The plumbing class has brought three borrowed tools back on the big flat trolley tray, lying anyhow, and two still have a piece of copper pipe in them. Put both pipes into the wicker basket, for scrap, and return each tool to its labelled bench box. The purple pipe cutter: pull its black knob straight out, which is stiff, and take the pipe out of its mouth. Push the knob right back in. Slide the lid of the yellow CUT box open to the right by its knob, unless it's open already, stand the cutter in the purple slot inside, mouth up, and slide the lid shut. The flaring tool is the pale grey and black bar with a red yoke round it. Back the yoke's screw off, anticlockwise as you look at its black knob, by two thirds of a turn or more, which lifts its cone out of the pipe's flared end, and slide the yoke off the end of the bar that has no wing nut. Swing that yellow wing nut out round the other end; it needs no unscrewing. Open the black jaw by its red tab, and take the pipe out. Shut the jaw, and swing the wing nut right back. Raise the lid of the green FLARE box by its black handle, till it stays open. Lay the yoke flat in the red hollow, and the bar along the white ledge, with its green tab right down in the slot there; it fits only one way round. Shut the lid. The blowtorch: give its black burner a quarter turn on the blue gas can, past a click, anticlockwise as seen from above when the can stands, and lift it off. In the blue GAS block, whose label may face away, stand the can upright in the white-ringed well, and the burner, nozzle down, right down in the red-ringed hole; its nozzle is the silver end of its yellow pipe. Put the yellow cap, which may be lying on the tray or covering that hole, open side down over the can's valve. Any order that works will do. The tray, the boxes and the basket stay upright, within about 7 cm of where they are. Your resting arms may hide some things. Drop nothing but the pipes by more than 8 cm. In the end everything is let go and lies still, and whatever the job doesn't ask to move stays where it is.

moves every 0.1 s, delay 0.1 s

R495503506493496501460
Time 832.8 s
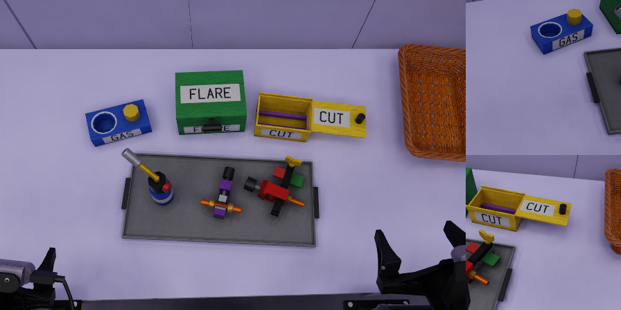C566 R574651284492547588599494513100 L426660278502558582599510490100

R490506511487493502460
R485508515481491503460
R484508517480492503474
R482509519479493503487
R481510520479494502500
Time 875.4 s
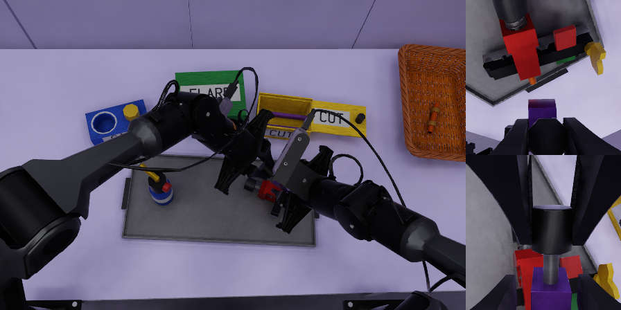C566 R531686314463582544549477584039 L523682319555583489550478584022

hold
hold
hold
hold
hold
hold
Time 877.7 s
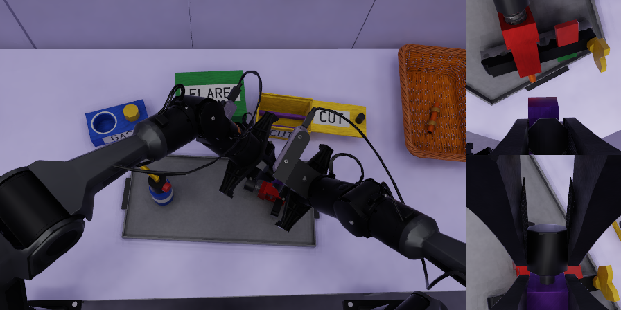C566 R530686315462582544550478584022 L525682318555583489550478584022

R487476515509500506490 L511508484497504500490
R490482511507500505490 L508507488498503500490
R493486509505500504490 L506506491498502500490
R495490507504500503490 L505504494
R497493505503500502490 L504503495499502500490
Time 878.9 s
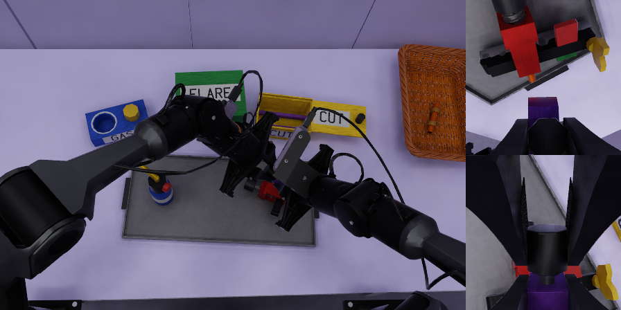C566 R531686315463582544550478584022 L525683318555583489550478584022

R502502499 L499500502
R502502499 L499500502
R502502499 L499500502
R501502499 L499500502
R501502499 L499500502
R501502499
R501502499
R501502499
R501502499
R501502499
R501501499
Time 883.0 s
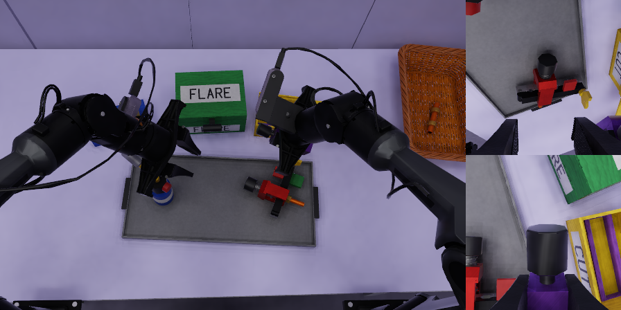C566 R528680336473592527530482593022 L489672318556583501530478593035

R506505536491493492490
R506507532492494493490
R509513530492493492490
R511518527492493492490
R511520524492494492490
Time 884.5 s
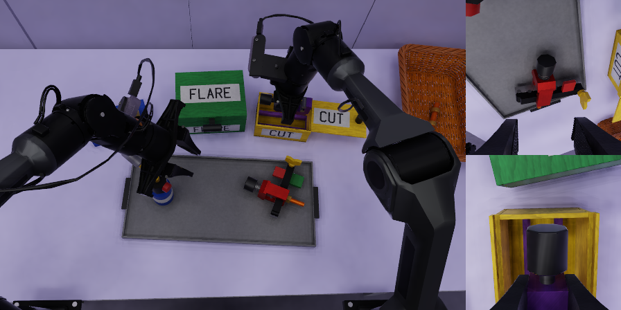C566 R532692361486599508512494599022 L489672318556583502529478593035

R505507500
R504505500
R504503499
R504503498
R504503498
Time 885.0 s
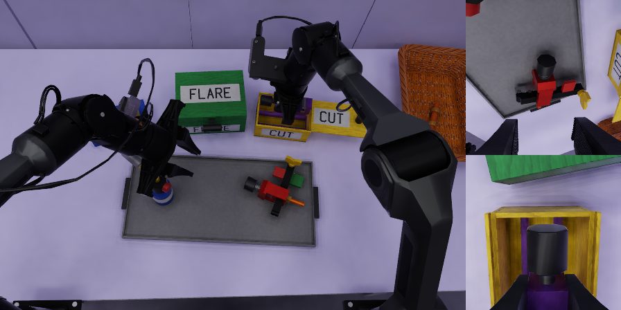C566 R533693361487599507511494599022 L489672318556583502529478593035

R503503498
R503503498
R502503498
R502503498
R501502498
R500501498
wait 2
R500510499499500499490
R499518499499500498490
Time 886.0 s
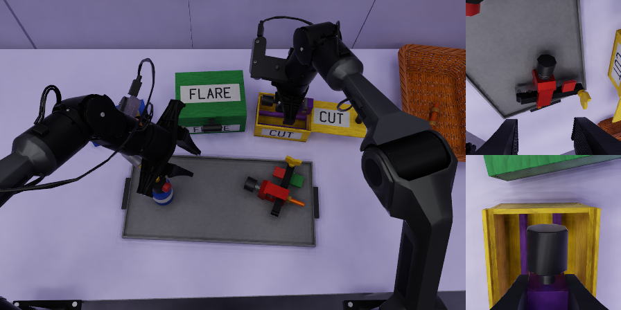C566 R534694361488599507511495599022 L489672318556583502529478593035

R499521499
R499515501500501498490
R497511503
R496509504
R497511503501500499490
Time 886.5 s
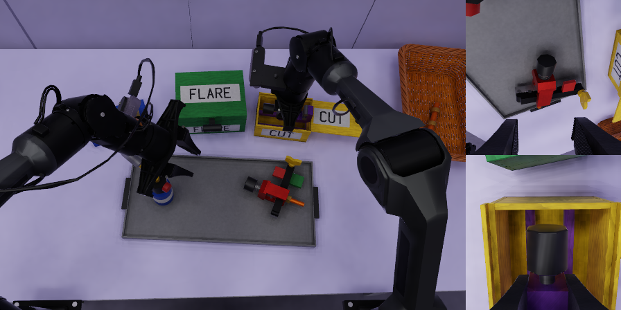C566 R535700360490599504511497599022 L489672318556583502529478593035

R498513502
R498513501
R497510502
R497509502501501499490
R497506502
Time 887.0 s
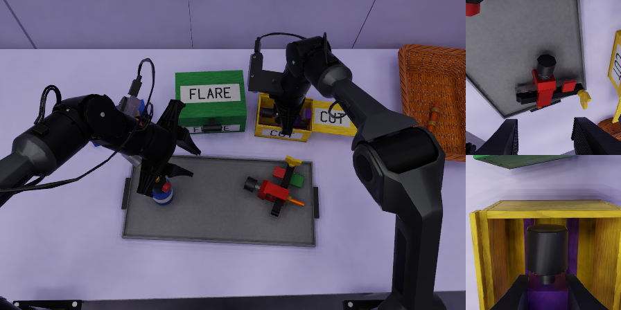C566 R535704360492600503510498599022 L489672318556583502529478593035

R497503502
R497501502
R497501503
R497500502
R497500501
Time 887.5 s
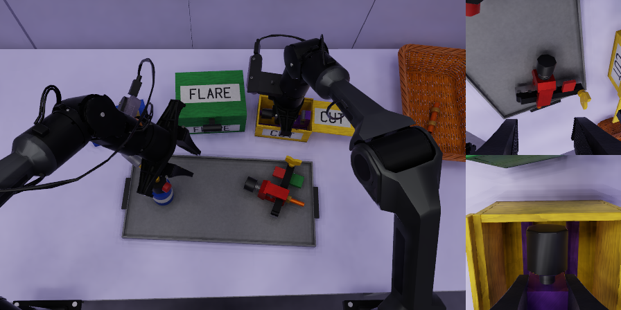C566 R535706360493600503511498599022 L489672318556583502529478593035

R497499501
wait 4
R500499502
R501499502
R501499502
R501500502
R501501502
R501502502
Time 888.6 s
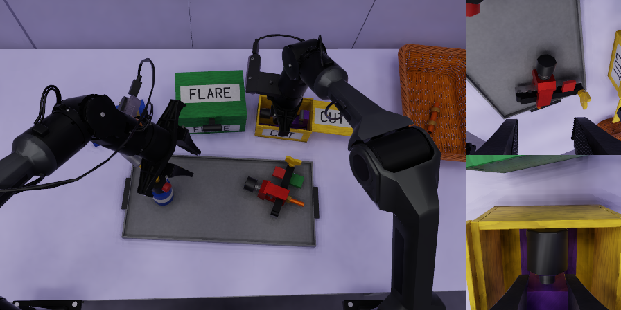C566 R534706360493600504511497599022 L489672318556583502529478593035

R502503501
R502503501
R502505502
R502507501501500500490
R503509500
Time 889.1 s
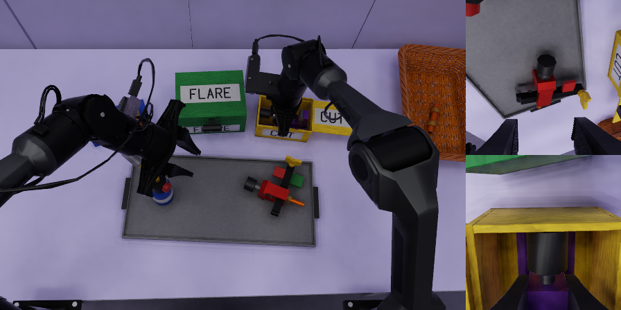C566 R534707361492600504511497599022 L489672318556583502529478593035

R503510500
R503508500
R503505500
R503503499
R503502499
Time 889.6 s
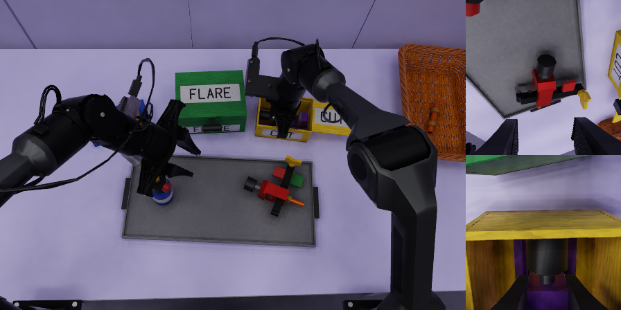C566 R534709361492600505511496599022 L489672318556583502529478593035

R503502499
R503502499
R503502499
R502502499
R501502499
R501502499
R501502499
R501502499
R501502499
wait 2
R501501500499501500514
R501501500499501500510
R501501500500501500508
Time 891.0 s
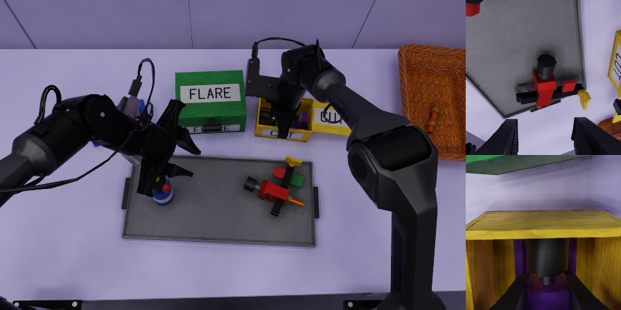C566 R534709361492600505511496599027 L489672318556583502529478593035

hold
hold
R498498501
R498484501
R499470500
R506459499500507501500
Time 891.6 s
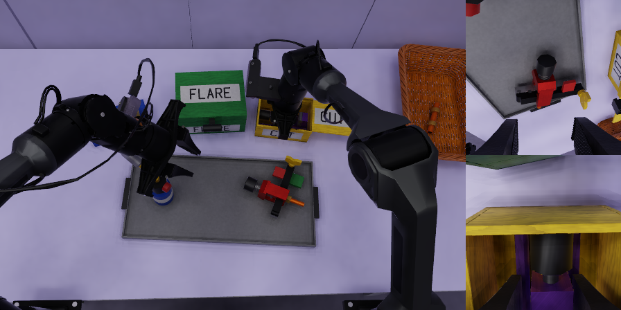C566 R534709361493600505511496599031 L489672318556583502529478593035

R512454497500514502500
R524460495500518502500
R533468494500519502500
R535475492499517502500
R537481490498516502500
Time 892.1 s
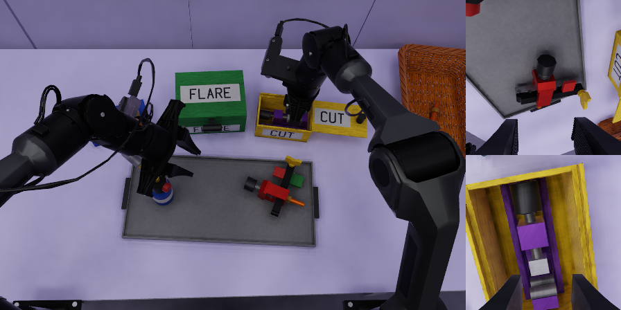C566 R542694361492599509529494595031 L489672318556583502529478593035

R538484489498515502500
R540485489498515503500
R526489492499510503500
R525492492499511503500
R529493491499512503500
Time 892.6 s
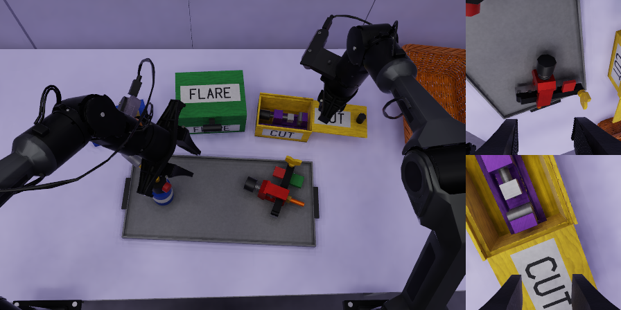C566 R558689359493599510547495588031 L489672318556583502529478593035

R534493490499514504500
R540497492499518504500
R538501494500519504500
R529502496501516503500
R518508499501515503500
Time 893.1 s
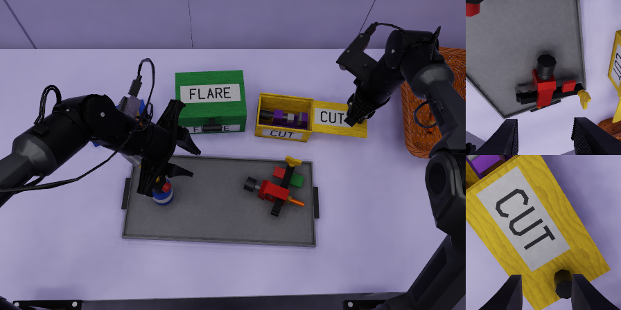C566 R574689355492599509564498577031 L489672318556583502529478593035

R510511502502515504500
R506513503502514504500
R503509502501510503500
R499510502500505502500
R497511502500503502500
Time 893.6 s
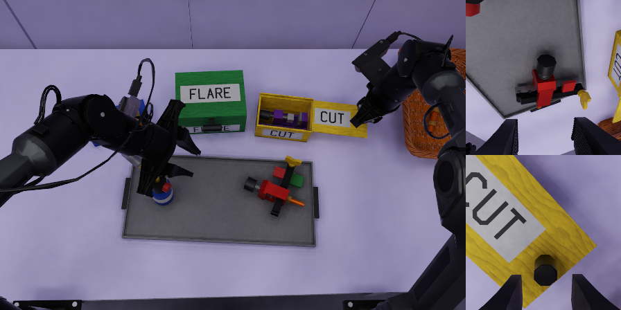C566 R579693355492599512576498565031 L489672318556583502529478593035

R496511502
R496511502
R496510502
R495510502
R495510501
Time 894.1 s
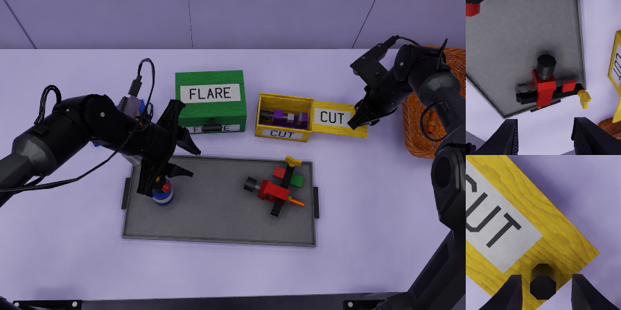C566 R579697356492599512576498564031 L489672318556583502529478593035

R495507501
R495504501
R495502501
R496502500
R496502500
R496501501
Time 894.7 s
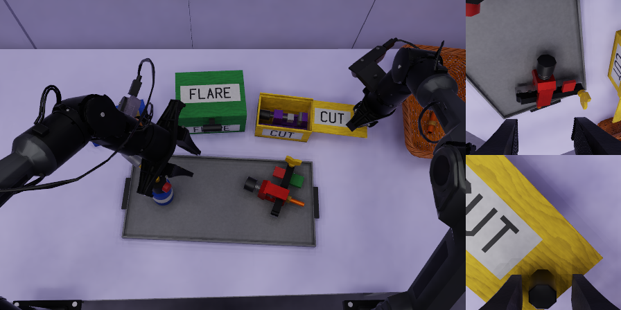C566 R579699356492599512577499564032 L489672318556583502529478593035

R496501500
R497501500
hold
hold
hold
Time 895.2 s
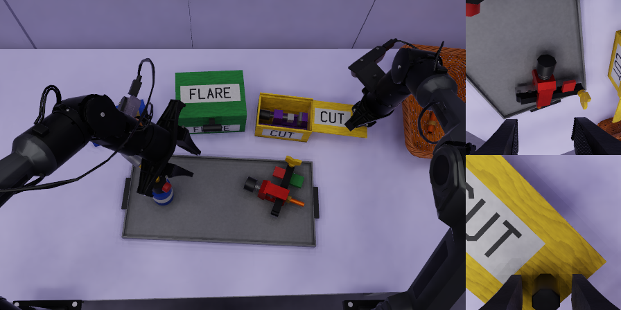C566 R578699356491599512577500563032 L489672318556583502529478593035

R499500500500500500468
R499499501501500500468
R499499501501500500483
R499499501501500499484
R494501501501500500484
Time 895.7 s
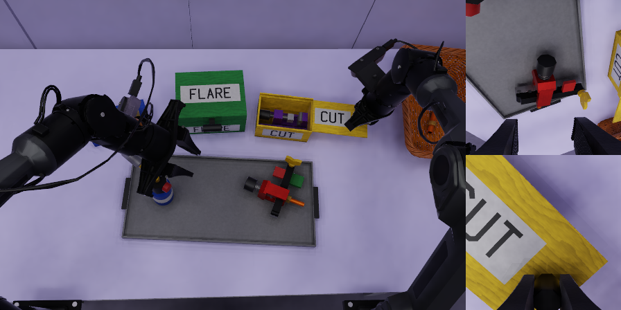C566 R578699356491599512578500563016 L489672318556583502529478593035

R489503502501500500484
R476503504
R465502505
R458502506
R456502507
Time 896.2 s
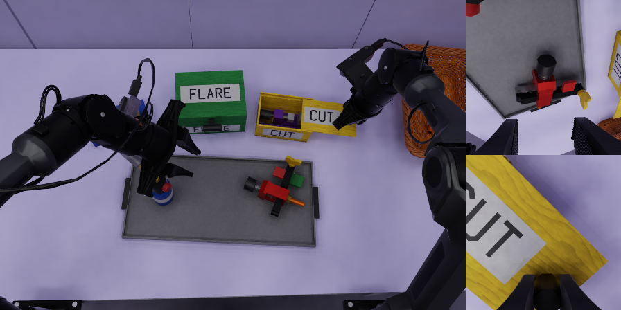C566 R570699357491599513578499562016 L489672318556583502529478593035

R458502506
R463502506
R471502505
R477502504
R481502504
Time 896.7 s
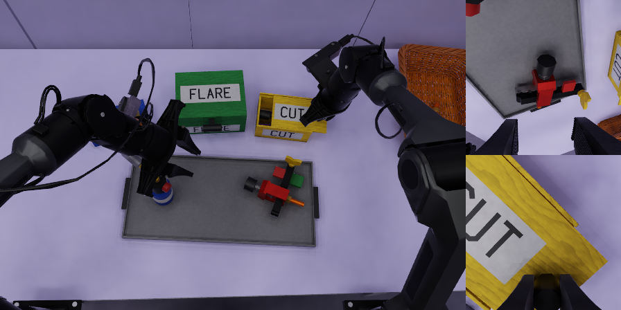C566 R555699359491599513578499563016 L489672318556583502529478593035

R484502503
R486502503
R488502503
R489502503
R490502503
